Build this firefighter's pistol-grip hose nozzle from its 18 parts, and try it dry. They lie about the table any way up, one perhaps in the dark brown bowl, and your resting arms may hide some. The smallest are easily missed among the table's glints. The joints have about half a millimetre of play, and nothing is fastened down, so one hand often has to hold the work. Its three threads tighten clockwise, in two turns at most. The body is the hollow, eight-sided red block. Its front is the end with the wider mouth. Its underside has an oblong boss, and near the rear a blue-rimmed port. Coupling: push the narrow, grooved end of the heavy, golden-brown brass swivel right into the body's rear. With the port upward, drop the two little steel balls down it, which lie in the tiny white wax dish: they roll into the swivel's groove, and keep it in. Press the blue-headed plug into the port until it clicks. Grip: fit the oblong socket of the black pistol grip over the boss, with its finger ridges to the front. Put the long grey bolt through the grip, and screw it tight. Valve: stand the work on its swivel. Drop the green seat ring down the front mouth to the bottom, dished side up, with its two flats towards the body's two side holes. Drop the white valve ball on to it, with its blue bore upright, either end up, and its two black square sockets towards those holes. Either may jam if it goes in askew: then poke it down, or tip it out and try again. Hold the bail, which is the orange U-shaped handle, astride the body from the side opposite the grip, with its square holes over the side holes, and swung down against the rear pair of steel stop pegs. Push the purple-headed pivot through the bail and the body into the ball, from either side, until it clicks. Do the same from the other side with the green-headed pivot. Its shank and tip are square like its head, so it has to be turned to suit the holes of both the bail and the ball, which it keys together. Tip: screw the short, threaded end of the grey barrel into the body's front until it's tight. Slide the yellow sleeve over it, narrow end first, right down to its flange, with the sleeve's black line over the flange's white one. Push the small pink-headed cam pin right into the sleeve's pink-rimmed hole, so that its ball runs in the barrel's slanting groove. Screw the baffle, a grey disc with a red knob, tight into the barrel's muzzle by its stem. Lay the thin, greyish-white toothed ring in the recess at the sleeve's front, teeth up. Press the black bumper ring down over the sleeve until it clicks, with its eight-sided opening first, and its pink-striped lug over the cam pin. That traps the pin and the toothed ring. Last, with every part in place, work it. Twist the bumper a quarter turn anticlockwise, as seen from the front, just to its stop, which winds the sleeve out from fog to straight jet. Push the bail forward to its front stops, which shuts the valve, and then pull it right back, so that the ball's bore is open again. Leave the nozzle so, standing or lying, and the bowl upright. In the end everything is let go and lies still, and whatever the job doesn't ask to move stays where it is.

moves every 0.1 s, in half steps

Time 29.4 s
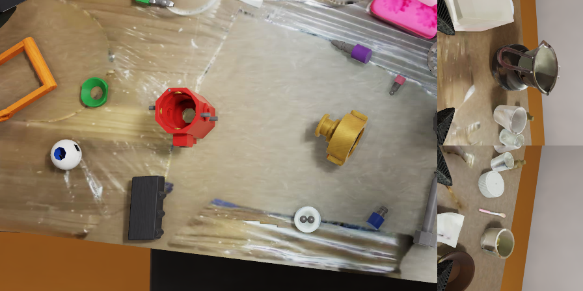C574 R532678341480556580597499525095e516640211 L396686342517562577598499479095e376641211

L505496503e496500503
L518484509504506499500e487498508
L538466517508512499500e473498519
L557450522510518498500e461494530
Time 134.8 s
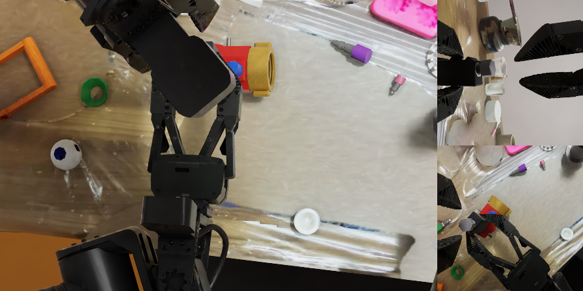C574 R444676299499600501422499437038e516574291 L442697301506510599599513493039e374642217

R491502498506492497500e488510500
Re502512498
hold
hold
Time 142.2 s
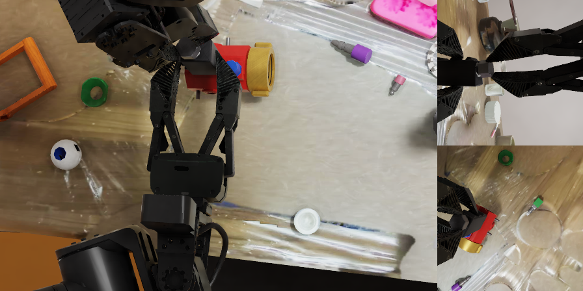C574 R443686299499600503590500544021e518587288 L442697302506510599599512493039e374642217

R502502498497612505490
R502502498497612505490
R502502498497612505490
R502502498499612506490e490542481
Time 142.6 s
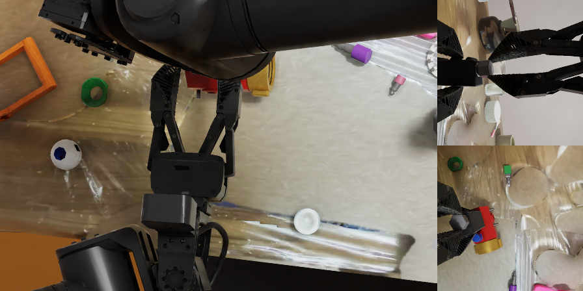C574 R443686299498600502590502457021e525600281 L442697302506510599599513493039e375642217

R500502498499602504490e474530493
R500502498498594502490
R498502498500552502490 L497500496
R496502499500514502490 L495500497
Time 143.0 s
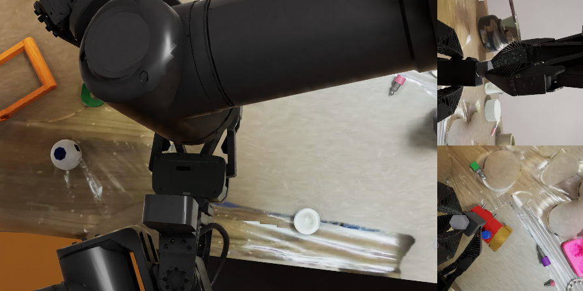C574 R443686299499600502558503419021e520605280 L443697302507510599599513492039e375642217

L495500497
L496500499
L496500499
L496500499
L496500499
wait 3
R500500500500500500521
R500502500500500500521
R500502502500500500519
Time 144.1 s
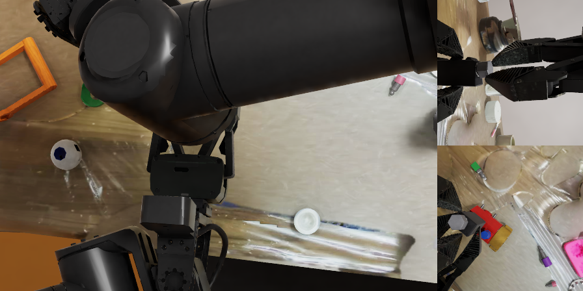C574 R443686299498600502558503418033e520606279 L442697302506510599599512493039e374642217

R500500500500498500508
hold
hold
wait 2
R502498500502454500500
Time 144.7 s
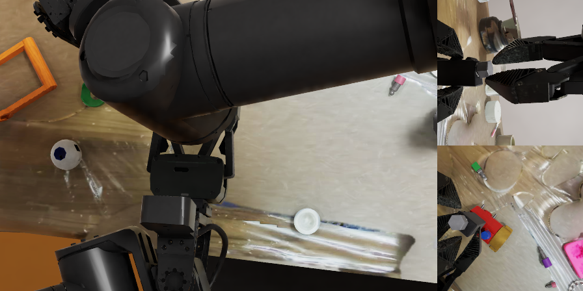C574 R442686298497600502564503423041e520604280 L442697302506510599599512493039e374642217

R502500500504406497500
R512498510505392495500
R513496516505390495500e505410540
R511496516505388495500e483408542
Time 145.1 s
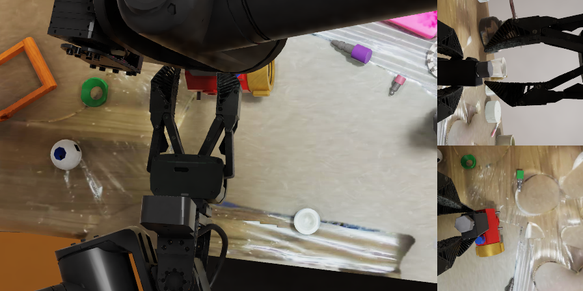C574 R442687296497600501599504488041e523592285 L442697302506510599599512493039e374642217

R510494521507386495500
R508494519507384495500
R505494517507386495500
R503494518507388495500
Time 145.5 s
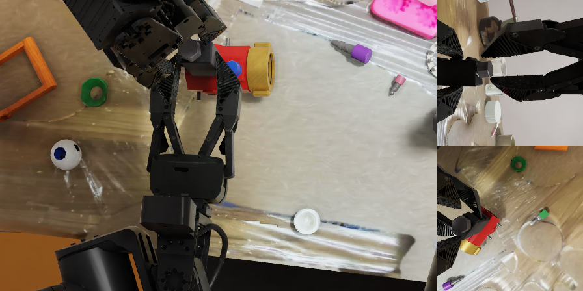C574 R443687297497600502575501566041e514579291 L442697302506510599599512493039e374642217

R501494514505388495500
R498494511506402497500
R493494507506418497500e470494504
R494494499504422497500e482496501
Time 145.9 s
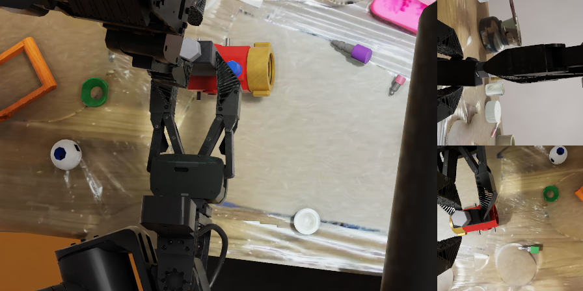C574 R444686300499600504523497597041e505574293 L442697302506510599599512493039e374642217

R488498492500424500500
R494496491500424498500
R502496498504424497500
R504496501506408497500e494444501
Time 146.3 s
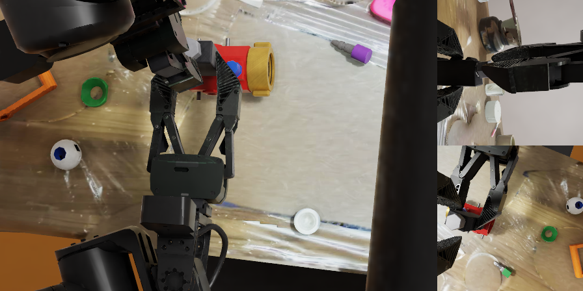C574 R442686299496600503461496592041e502566293 L442697302506510599599513493039e374642217

R509498502505392495500e498444498
R512500498503386493500
R516500501505388493500
R516498507507390493500
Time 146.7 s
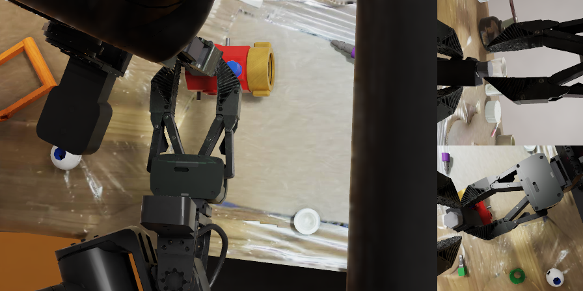C574 R441686297496600502406496534041e500556293 L442697302506510599599513493039e374642217

R514498510507390493500e493480497
R508498513505390495500e502502500
R506500509504392497500
R503502508503392495500
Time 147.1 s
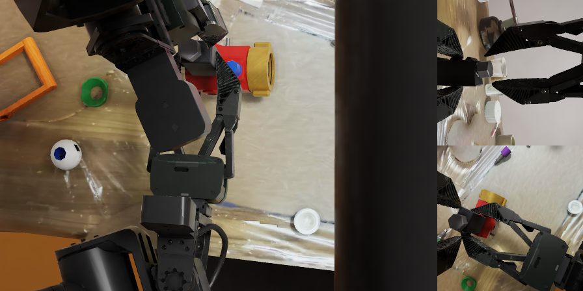C574 R443686299498600503412499453041e498554292 L442697302506510599599513493039e374642217

R501500504503392495500e497534505
R490500502502406500500e501536504
R489500498500420500500
R491500496500456500500
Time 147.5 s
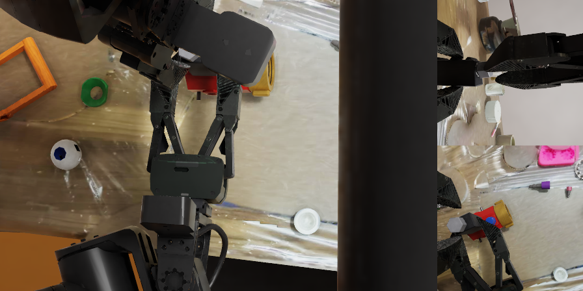C574 R443686299498600503456502410041e498559293 L442697302506510599599513493039e374642217

R491500496500488500500e500512502
R495502497e504510501
hold
hold
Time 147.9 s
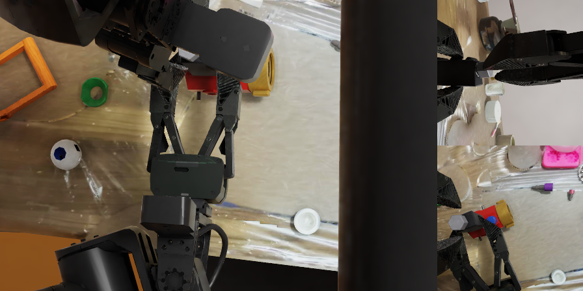C574 R443686299498600503459502409041e497560293 L442697302506510599599513493039e374642217

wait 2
R498502500496500503500
R498504500494498503500
R500502502498500500460
R500500500500500500460e513518502
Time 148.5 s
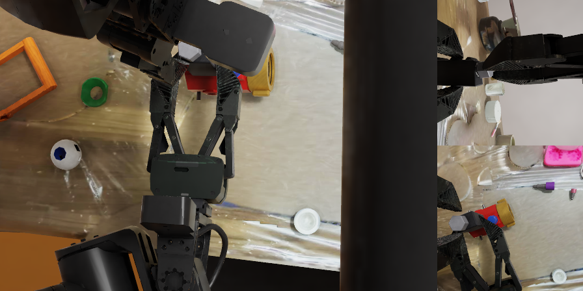C574 R443686299497600501460500408026e498561293 L442697302506510599599513493039e374642217

R500500498500500500468e513518502
R500502498498502500479
R500502500500500500479
R500502500500500500479
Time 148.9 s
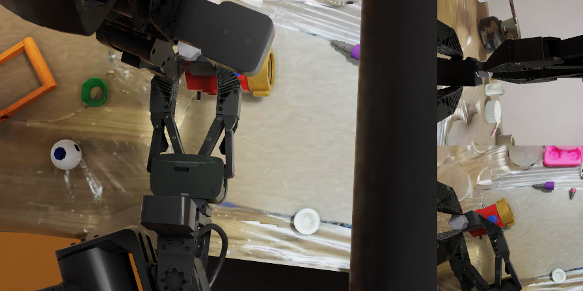C574 R443686299497600501459499409021e500563293 L442697302506510599599513493039e374642217

R500502500500528500490
R500502500498558500490
R500502500496588503490e567548498
R500502500496606503490e584560493
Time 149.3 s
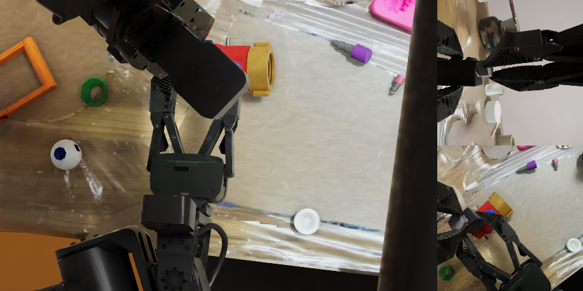C574 R442686299498600502422499437021e507568293 L442697302506510599599513493039e374642217

R502504498494614503490
R502502498494614503490
R500502498496612503490
R500502498496612503490
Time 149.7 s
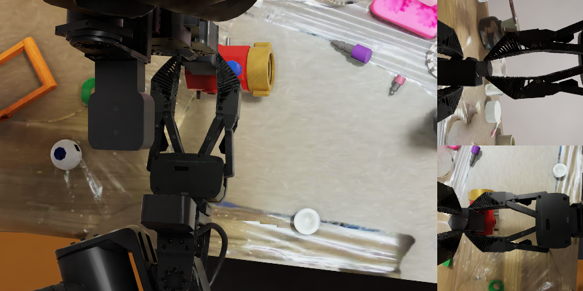C574 R443686299497600501400497505021e519578290 L442697302506510599599513493039e374642217

R500502498496612503490
R500502498496612503490
R499502496496608503490
R497502496496602503490
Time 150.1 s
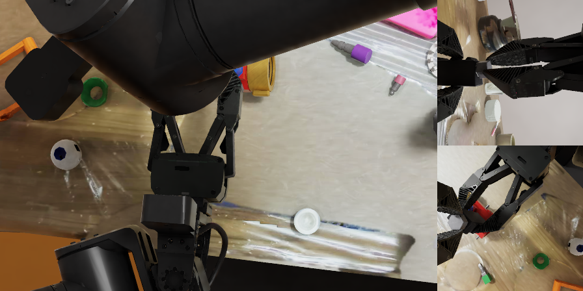C574 R443686299497600501440498580021e519593286 L443697302507510599599513492039e374642217

R495502497496564503490
R495502497498530502490
R496502499500510500490
Re494496503
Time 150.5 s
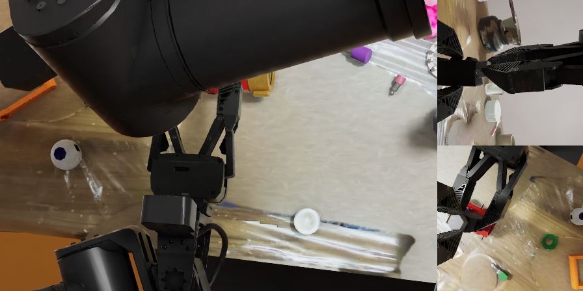C574 R443686299497600501459498591021e516599284 L442697302506510599599513493039e374642217

hold
hold
hold
hold
Re496474513
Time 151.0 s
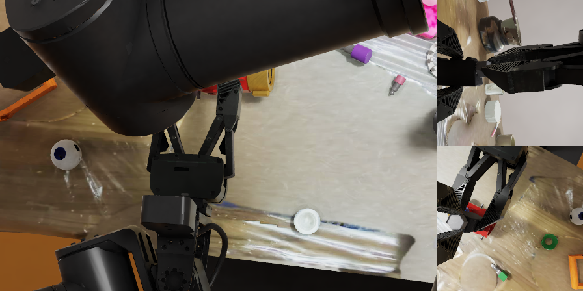C574 R443687299497600501460498591021e515597285 L442697302506510599599513493039e374642217

Re490448524
Re485434527
Re480432526
Re478432522
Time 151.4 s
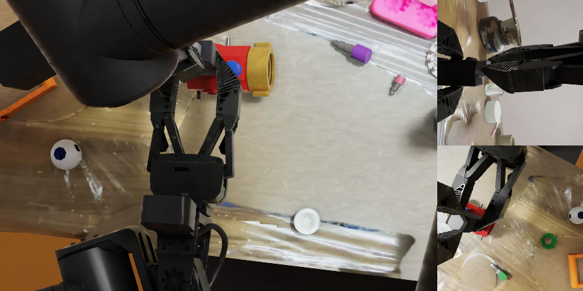C574 R442686299496600501460498592021e512586290 L442697302506510599599513493039e374642217

Re475430519
Re472430515
Re470432512
Re467432508
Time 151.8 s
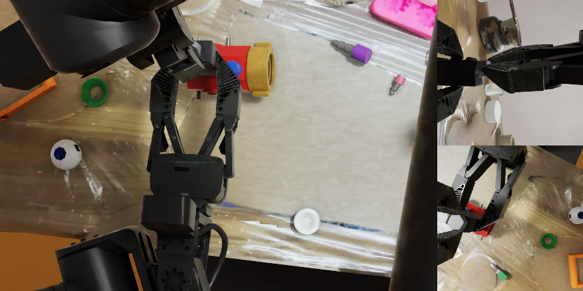C574 R442686299497600501460498592021e506572293 L442697302506510599599513493039e374642217

Re462434505
Re460434501
Re457436498
Re467454496
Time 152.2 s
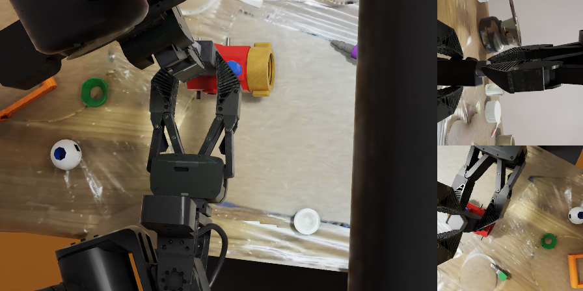C574 R442686299497600501460498592021e499561293 L442697302506510599599513493039e374642217

hold
hold
hold
hold
R502502500498524500490
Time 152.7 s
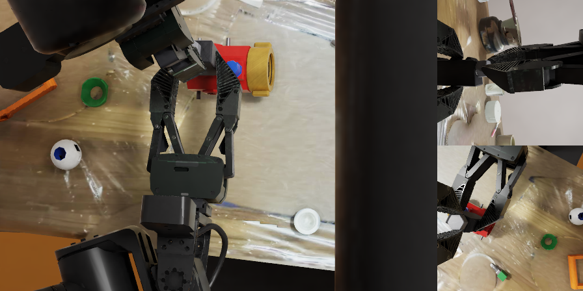C574 R442686299497600501462498592021e497560293 L442697302506510599599513493039e374642217

R502502500498548500490
R500502500498558500490e535566504
R500502500498556500490e539574501
R500504500496558503490
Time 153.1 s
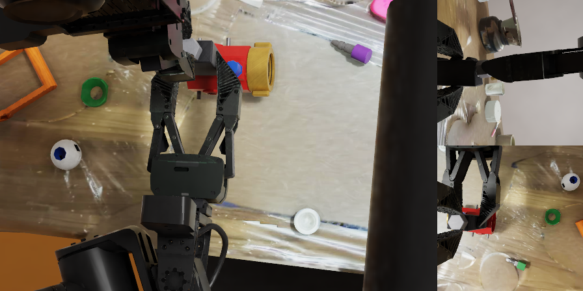C574 R443686299497600502500498600021e502570293 L442697302506510599599513493039e374642217

R500504500496558503490
R500502500496558503490
R500502500496558503490
R500502500496562503490e535544490
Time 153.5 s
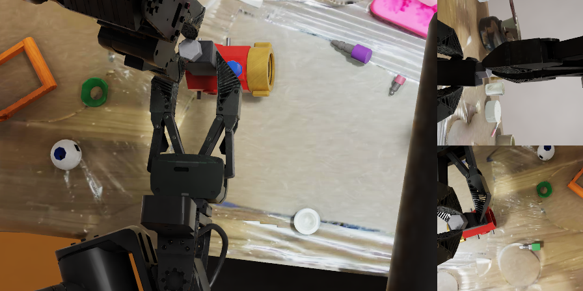C574 R443686299497600502541500591021e507578292 L442697302506510599599513493039e374642217

R500504500496566501490e541546488
R500504500496588503490
R500504500496606503490
R502502498494612503490
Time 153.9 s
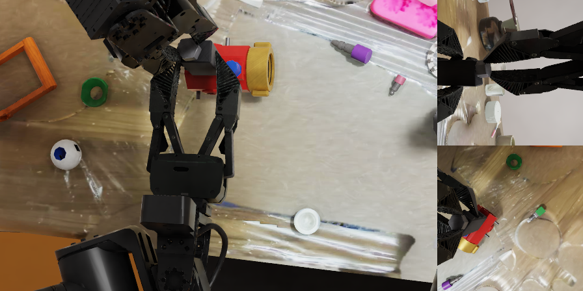C574 R442687299498600501588501547021e517587288 L442697302506510599599513493039e374642217

R502504498494612503490
R502504498496614503490
R502504498496614503490
R502504498497614505490e508544476
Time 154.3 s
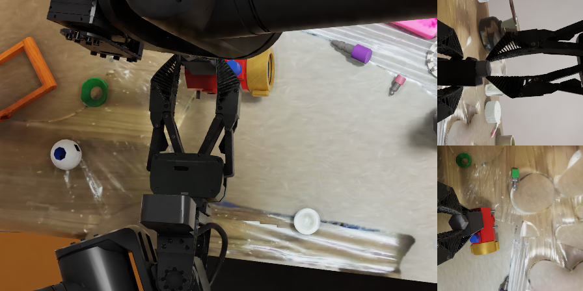C574 R442687299498600501595502470021e525598282 L442697302506510599599513493039e374642217

R502504498497616505490e485540484
R500500500500500500490
R500500500500500500490
R505498503500514500490
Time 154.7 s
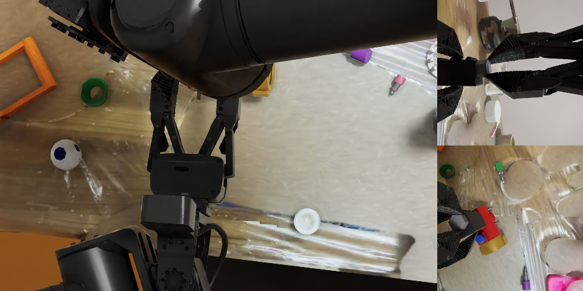C574 R442687299497600501585503447021e524600281 L442697302506510599599513493039e374642217

R502498502500510500490
hold
R501498504500542502490
R501498504498582502490
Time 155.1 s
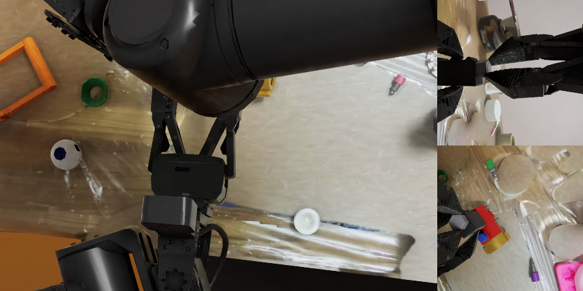C574 R443687299498600501571502430022e523602280 L443697302507510599599513492039e374642217

R500500500500500500490
R500500500500500500490 L496500501
R509498504500514500490
R502500502500512500490 L496500501
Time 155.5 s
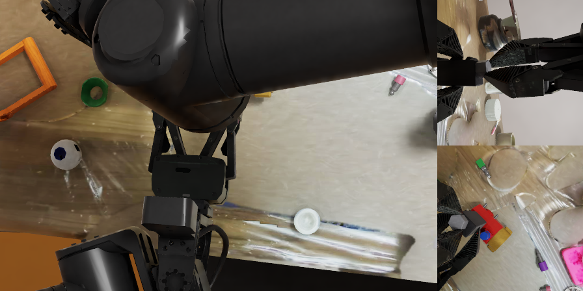C574 R443687298498600500565502424022e522605279 L443697301507510599599513492039e374642217

R500500502500502500516 L494500501
R501500504500502500516 L494500501
R501500504502500500514 L494500501
R498498502502500502506 L496500503
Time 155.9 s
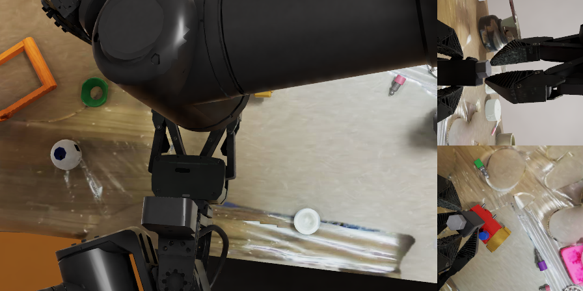C574 R444687299498600501565502424035e522605279 L443697301507510599599513492039e374642217

L496500503
hold
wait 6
L498500500500500500516
L498500500500500500516
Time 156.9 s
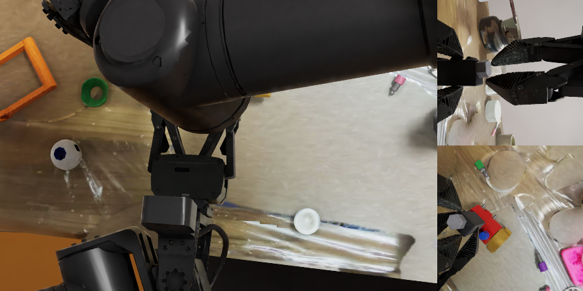C574 R443686299497600501565503424036e522605279 L442698302506510599599513493044e374642217

L500500500500500500514
L504496499500502500507
L506496499
L506496499
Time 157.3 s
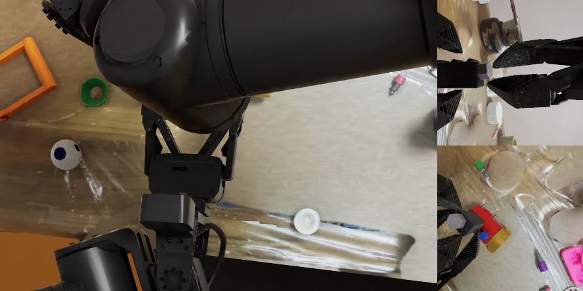C574 R443686299497600501565503424036e522605279 L441698302505511599599513493054e374642217

L508496499
L508496499
L508494499
L508494499
L508494499
L508496499
L508496499
L506496499
L506496499
L506496499
L506498499
L506498499
L504498499
L504496499
L504496499
L504498499
L504498497
L504498497
L504498499
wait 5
R502474500 L501496473
R502448500 L499494449
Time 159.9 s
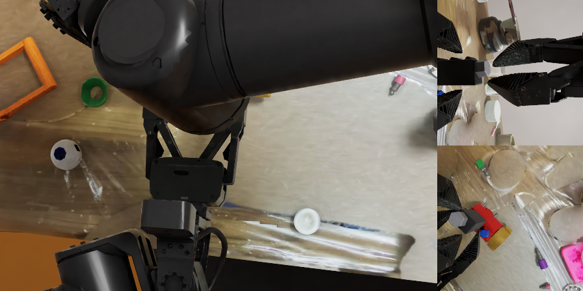C574 R444684298498600501564502424036e523603280 L442697299506510599599513493054e372641216

R513434504504492499500 L488490435494504501500
R529436503506484501500e535430522 L477484439491510504500
R541454501512474500505e550424517 L466478460483518507500
R547466503516468499505 L461474475477524510500
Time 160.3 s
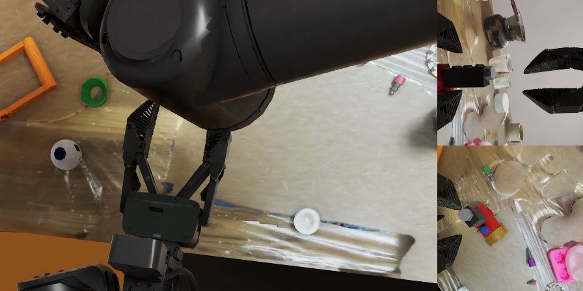C574 R448673298496600506574507434038e530593282 L438694290515519597597516482054e359636212

R540484499516466497506 L459468489477524510500
R532490498516466497500 L464472492477524510500
R524496496516466499500e529450501 L467474496477526510500
R522498496516468499500e525450502 L468474502477526510500
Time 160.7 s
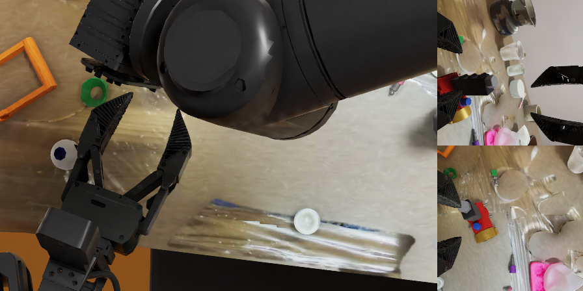C574 R453672297493599516588513455042e538585281 L431690287530538588590518461054e338623216

R522498496517468495500 L469474508480526512500
R518498497518466497500 L469474510480526512500
R515502493518466497500 L467474510480524512500
R516504497518468497500 L470474512482524512500
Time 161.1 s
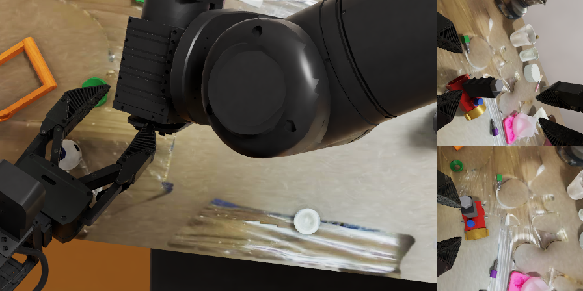C574 R455671296489596527596517479043e541579281 L426687287541554573580516442054e325608224

R513506494518468497505 L470474512482526512500
R513506495520470496505 L466476512482526512500
R513508492520470496505 L464474517482526512500
R511508492520470496500 L462474517482526512500
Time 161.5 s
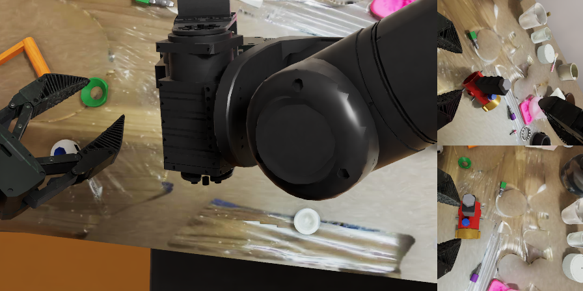C574 R456672295483591538598517504047e544576280 L420684287550568554566510426054e318593230

R511510492521472494500 L457472520484526511500
R508512490525472493500 L453472521482526513500
R506518487526476495500 L444472525484526513500
R505522485526478495500 L440468529486526511500
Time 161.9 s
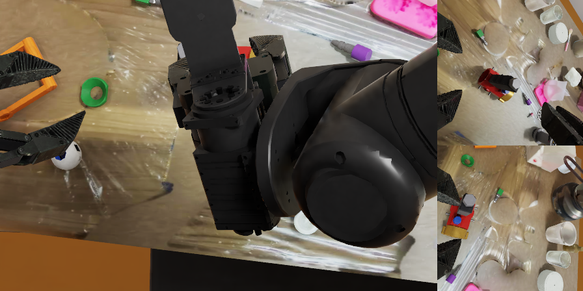C574 R456673295476582551596512525048e543578279 L411679288553578532549502413054e315581233

R505526483525488493506 L426484530488520510500
R503528485524496496506 L420494531493514507500
R496528480520496498505 L424502526495512507500
R497534482522506498500 L454504515497506505500
